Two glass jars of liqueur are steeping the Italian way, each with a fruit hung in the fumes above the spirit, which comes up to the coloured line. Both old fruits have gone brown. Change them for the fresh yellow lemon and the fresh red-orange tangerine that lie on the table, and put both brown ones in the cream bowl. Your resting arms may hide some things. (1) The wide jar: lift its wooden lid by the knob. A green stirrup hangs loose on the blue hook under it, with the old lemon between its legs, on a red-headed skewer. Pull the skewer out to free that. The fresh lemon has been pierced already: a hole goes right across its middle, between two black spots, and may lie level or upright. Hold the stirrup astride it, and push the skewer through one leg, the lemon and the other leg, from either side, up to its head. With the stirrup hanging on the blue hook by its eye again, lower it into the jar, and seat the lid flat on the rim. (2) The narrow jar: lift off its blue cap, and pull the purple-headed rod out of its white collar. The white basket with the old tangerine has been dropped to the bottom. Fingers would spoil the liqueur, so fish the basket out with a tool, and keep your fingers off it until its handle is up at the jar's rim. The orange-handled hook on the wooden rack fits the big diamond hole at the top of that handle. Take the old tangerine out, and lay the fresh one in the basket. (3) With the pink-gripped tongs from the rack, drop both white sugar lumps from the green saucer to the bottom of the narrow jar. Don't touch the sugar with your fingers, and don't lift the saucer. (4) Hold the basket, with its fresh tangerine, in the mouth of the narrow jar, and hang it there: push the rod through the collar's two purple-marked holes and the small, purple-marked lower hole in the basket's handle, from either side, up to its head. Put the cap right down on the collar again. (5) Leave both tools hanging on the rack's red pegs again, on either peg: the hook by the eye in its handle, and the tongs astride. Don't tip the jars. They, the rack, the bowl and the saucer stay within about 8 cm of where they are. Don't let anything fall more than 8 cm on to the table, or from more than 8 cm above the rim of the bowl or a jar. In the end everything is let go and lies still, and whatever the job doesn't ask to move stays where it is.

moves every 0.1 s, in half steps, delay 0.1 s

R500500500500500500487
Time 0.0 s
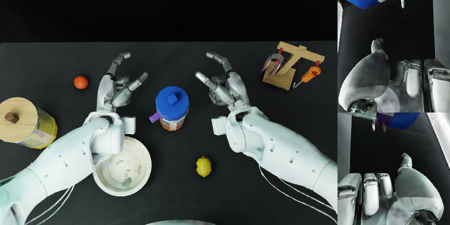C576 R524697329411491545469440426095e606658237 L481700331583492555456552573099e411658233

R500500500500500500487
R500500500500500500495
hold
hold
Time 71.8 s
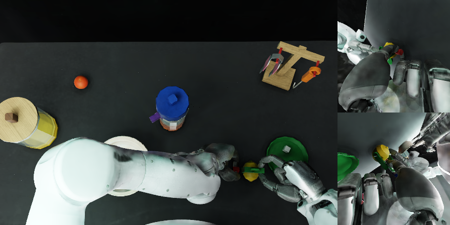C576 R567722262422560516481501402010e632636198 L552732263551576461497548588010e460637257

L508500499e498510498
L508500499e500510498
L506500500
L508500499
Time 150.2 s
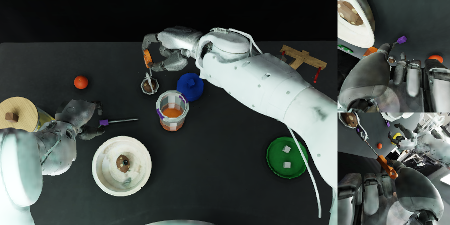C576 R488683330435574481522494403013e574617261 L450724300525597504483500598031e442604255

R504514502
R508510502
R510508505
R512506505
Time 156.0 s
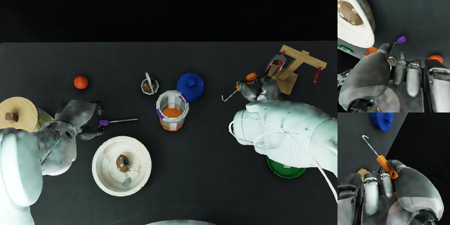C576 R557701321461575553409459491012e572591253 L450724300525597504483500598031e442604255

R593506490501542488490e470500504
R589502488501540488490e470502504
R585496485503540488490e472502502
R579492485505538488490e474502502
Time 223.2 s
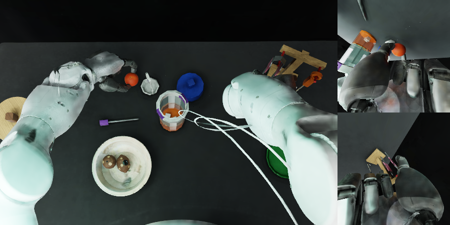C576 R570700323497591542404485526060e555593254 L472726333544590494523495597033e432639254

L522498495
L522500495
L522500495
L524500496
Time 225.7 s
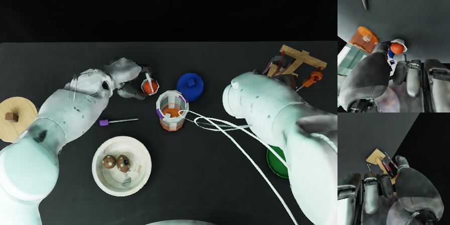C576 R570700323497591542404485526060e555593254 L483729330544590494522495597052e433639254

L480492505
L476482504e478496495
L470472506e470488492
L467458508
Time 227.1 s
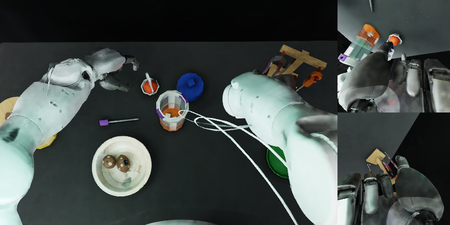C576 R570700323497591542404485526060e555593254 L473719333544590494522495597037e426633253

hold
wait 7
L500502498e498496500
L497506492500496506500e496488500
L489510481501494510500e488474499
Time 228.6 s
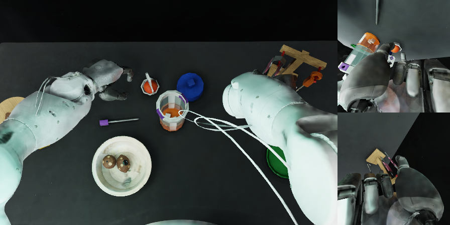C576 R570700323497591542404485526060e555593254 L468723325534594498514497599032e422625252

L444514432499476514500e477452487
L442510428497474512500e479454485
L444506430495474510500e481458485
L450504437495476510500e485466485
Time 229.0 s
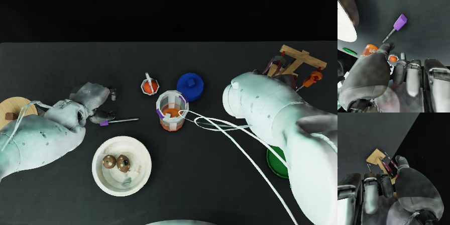C576 R570700323497591542404485526060e555593254 L457726310525597502496499600032e418615249

L461500449498482508500e487474487
L478500469498490504500e493484492
L491500489e498494498
hold
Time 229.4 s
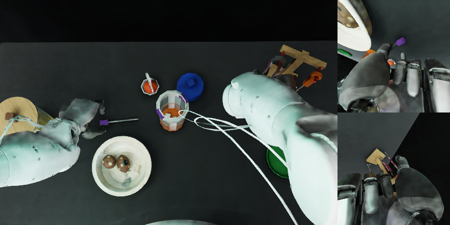C576 R570700323497591542404485526060e555593254 L451727301520598502485501599032e416611247

hold
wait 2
L500506500
L500512500
L500520498
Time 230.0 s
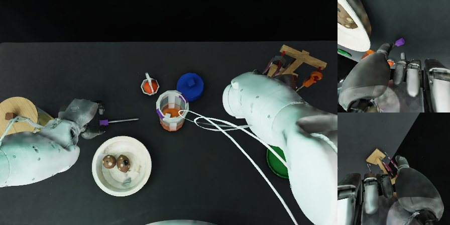C576 R570700323497591542404485526060e555593254 L450727301520598502484501599032e416611247

L500524498
L502526498
L502526498
L502520498
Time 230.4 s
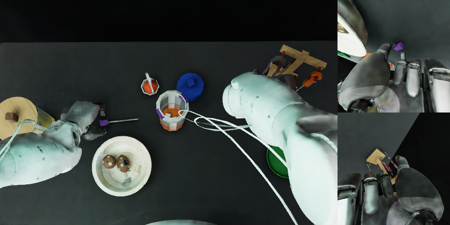C576 R570700323497591542404485526060e555593254 L450732301520598502484501599032e417615248

L500516500
L500508500
hold
L502500500502500498468
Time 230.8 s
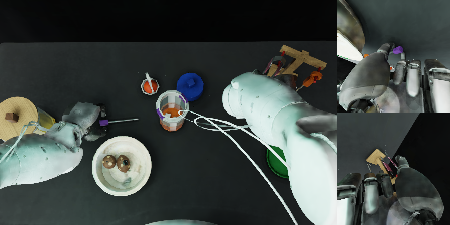C576 R570700323497591542404485526060e555593254 L450735301520598502485501599032e417618249

L500500500502500500468
L500502498500500500490
L500502500500500500491
L500500500500500500491
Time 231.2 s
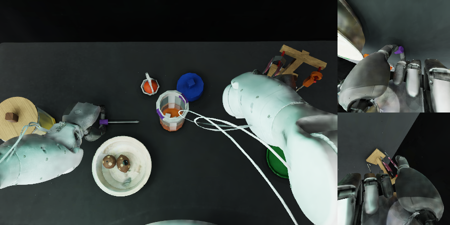C576 R570700323497591542404485526060e555593254 L450735301521598503485500599012e417618249

hold
hold
L500486500
L500472500
L500454500500498500491
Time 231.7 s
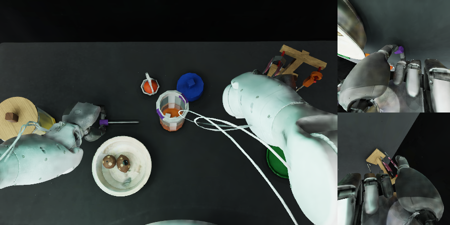C576 R570700323497591542404485526060e555593254 L451733301521598503485501599012e417616248

L500442496498496498491
L511432485494488496491e476446470
L520428473490482493491
L526428464487478491491
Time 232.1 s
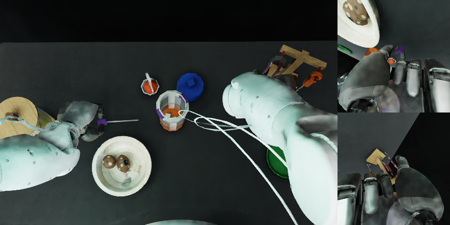C576 R570700323497591542404485526060e555593254 L452721298523597500479505598012e413606244

L529428460485474489491
L531428460485472489491
L529430460485474489491
L522448469489482491491e505454476
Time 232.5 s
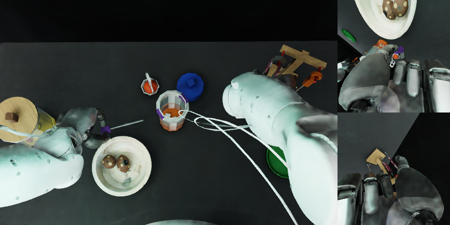C576 R570700323497591542404485526060e555593254 L458706289531595493461519590012e409595236

L515464481492488496491e519460489
L506482492498494498491
L500496500
hold
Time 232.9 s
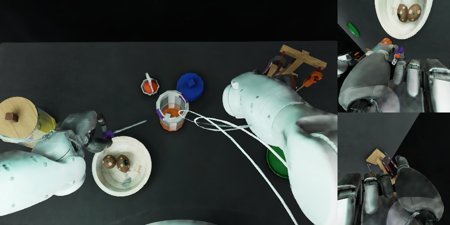C576 R570700323497591542404485526060e555593254 L461700285535593491455525586012e410589233

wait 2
L515494491496490494491e498500498
L536486470489470483491e492502494
L536486464485466483491e490504493
L517494481492484494491e494502496
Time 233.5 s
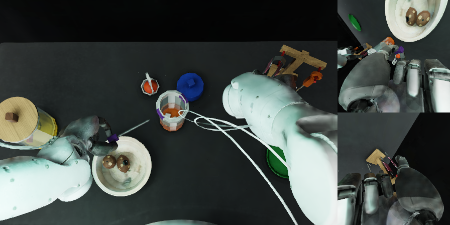C576 R570700323497591542404485526060e555593254 L465699281543590492446533577012e409589232

L504498496
hold
hold
hold
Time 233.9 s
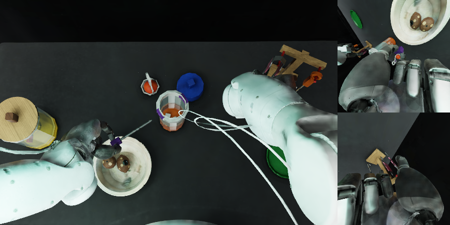C576 R570700323497591542404485526060e555593254 L467698279544589492443535574012e409590232

R500470500
R500438500
R500424502500500500488
R500426500500500500488
R500426500500500500495
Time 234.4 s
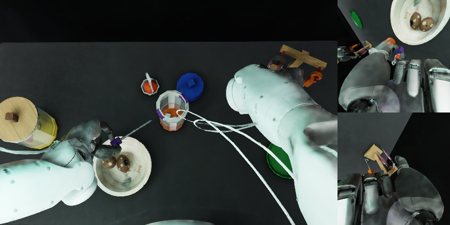C576 R570688323497591542405485526053e553585249 L467698279544589492443535574012e409590232

R500426500
R500458500
R500488500
hold
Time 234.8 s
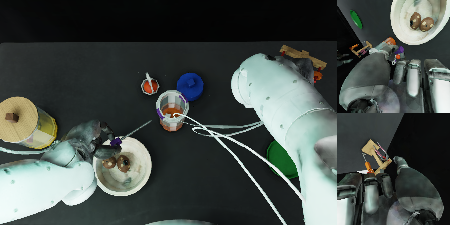C576 R570677323497591542405485526050e552578243 L467698279544589492443535574012e409590232

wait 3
R496502504500496500500e500502502
R485504515502490498500e502506504
R470506530504480498500e501510510
R455508541504470498500e503516514
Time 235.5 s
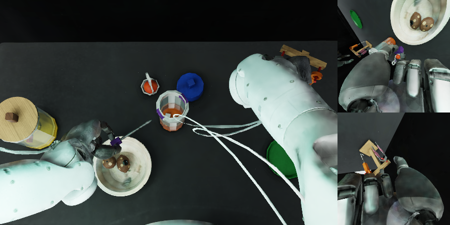C576 R568677325496590543403486520050e552579244 L467698279544589492443535574012e409590232

R439512550504460498500e503520518
R424514557506454500500e505526522
R408516560508448501500e504530524
R394518557510442501500e506536526
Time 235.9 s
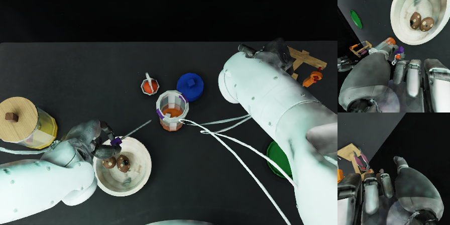C576 R553679337483589543402487488050e552583248 L467698279544589492443535574012e409590232

R385518551510438501500e506538526
R377518542510436503500e506542526
R372516532510436503500e506546526
R370516520510434503500e508550527
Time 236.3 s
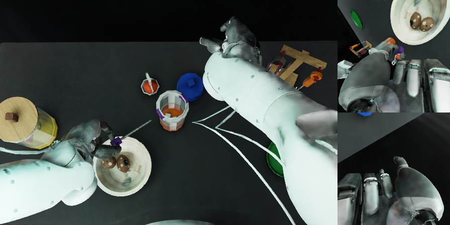C576 R528683347463585537418489443050e553592253 L467698279544589492443535574012e409590232

R375518508512434505500e508552525
R386518497512436505500e507554522
R399520486510438503500e509554521
R413522479508440501500e509556519
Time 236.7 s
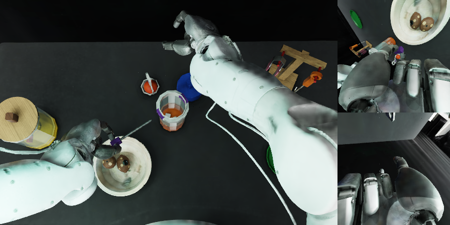C576 R501686348446582521456494410050e555603258 L467698279544589492443535574012e409590232

R428524471508444501500e507556514
R444528468506448500500e507554512
R460532467504452498500e507554510
R474534466504458496500e508550506
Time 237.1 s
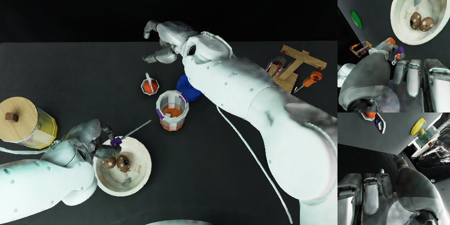C576 R487692342442581501497499400050e557614261 L467698279544589492443535574012e409590232

R486538467502462496500e508546504
R496538470500466494500e508544502
R506538472500472494500e508540502
R510534475500476496500e508534501
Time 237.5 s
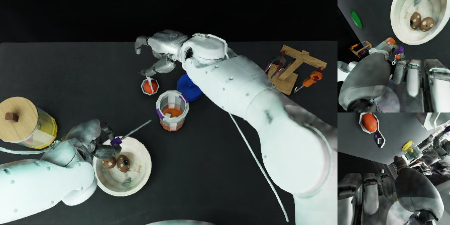C576 R484699335447584487525501403050e558624262 L467698279544589492443535574012e409590232

R511532479498480494500e506528500
R513526483498486494500e504522500
R511518489498490496500e504516500
R506510494e502510500
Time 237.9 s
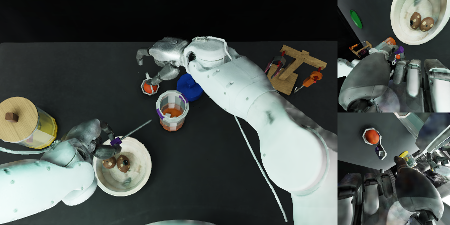C576 R487705331453586480537499407050e559630262 L467698279544589492443535574012e409590232

R502504496e502504500
hold
hold
hold
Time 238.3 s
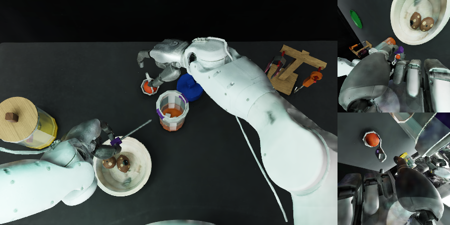C576 R487706330454586479539498408050e559631262 L467698279544589492443535574012e409590232

hold
R502506502
R500512502
R498522500
R500526500
R500528498e500538494
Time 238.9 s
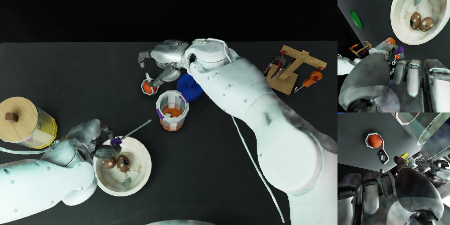C576 R487709331453586479538498408050e558633262 L467698279544589492443535574012e409590232

R500528498e500540494
R502522500
R498516500
R498510500
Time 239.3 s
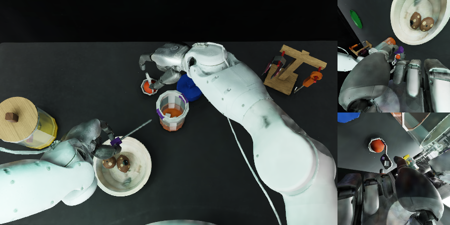C576 R488714331453586479538498408050e558640261 L467698279544589492443535574012e409590232

R498504498
R500500498500498502460
R500500498500498502460
R500502498500500500475
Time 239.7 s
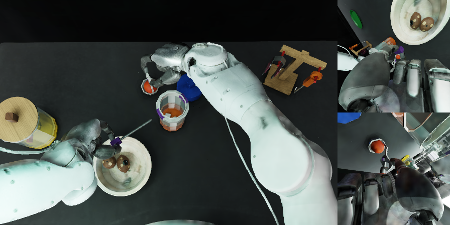C576 R487715331453586479539499408027e557641261 L467698279544589492443535574012e409590232

R498502498500500500476
R500500498500500500476
hold
hold
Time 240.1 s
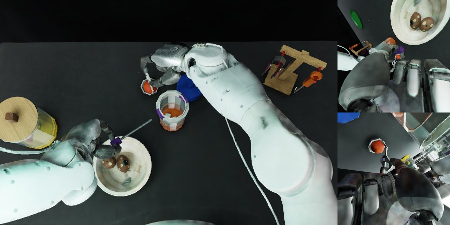C576 R487715331453586479539499408027e557641261 L467698279544589492443535574012e409590232

R500486500
R500470500
R502438504
R500418502
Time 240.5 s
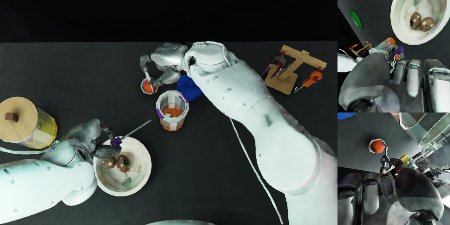C576 R487711330453586479539498408027e560637261 L467698279544589492443535574012e409590232

R502402502e546438503
R502394500e546440499
R508392493500498500490
R513396483
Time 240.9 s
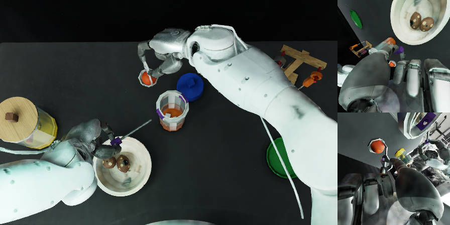C576 R487693330453586479539498408027e567625262 L467698279544589492443535574012e409590232

R520400475500496502490
R524404469500494502490
R518430475
R511452485502498500490
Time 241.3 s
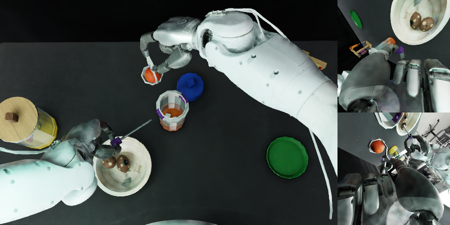C576 R492671324454586476543498410027e577610259 L467698279544589492443535574012e409590232

R504476492
R502492498
hold
hold
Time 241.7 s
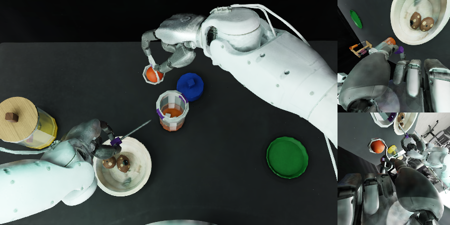C576 R493667323455586476544498410027e579607257 L467698279544589492443535574012e409590232

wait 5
R496500496498498500490e500504500
R487506483496494502490e500510502
R478514469494490502490e502520504
R469518454492486501490e504530506
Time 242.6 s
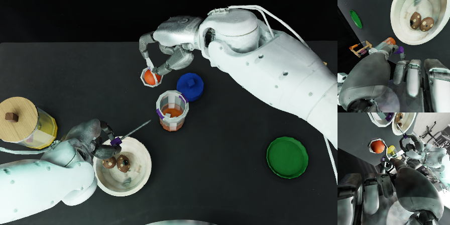C576 R491667321455585474546497411027e580609258 L467698279544589492443535574012e409590232

R464520442492482501490e506538506
R460518433490480503490e506546506
R462512432490480503490e508554506
R466506432494480504490e508560502
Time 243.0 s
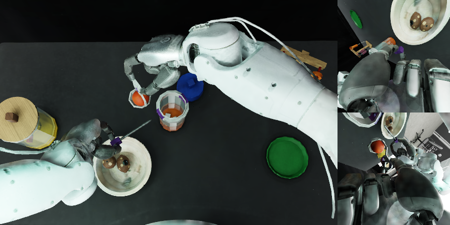C576 R483671308458582462558493419027e581617259 L467698279544589492443535574012e409590232

R472500438496480506490e508564501
R479494447498482506490e508566497
R489490455500486506490e510568493
R500488468502490504490e513570489
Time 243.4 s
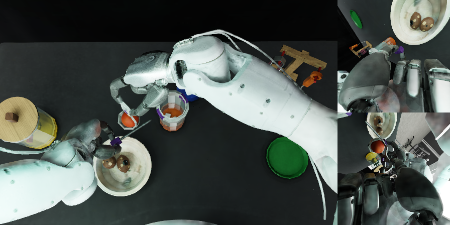C576 R477670295461580455569493428027e583631259 L467698279544589492443535574012e409590232

R511486483504494504490e513570485
R522486497506500504490e513568481
R534488508508506502490e515566477
R543492519508510501490e516562473
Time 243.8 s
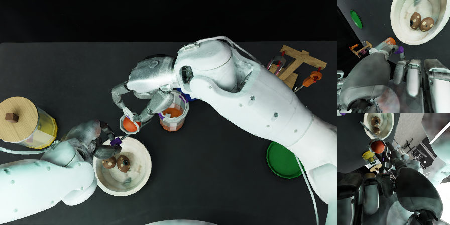C576 R481667293460581457571498430027e586645255 L467698279544589492443535574012e409590232

R553496525506514498490e514556471
R558500530506516496490e514550471
R560506532506518496490e514544471
R558508528504518496490e512538473
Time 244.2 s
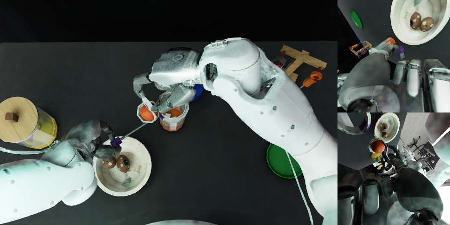C576 R492666299457584467563502422027e589656249 L467698279544589492443535574012e409590232

R557508526502518494490e510532475
R549508521500514494490e507524480
R537508514500510496490e507518484
R522506507500506498490e505512490
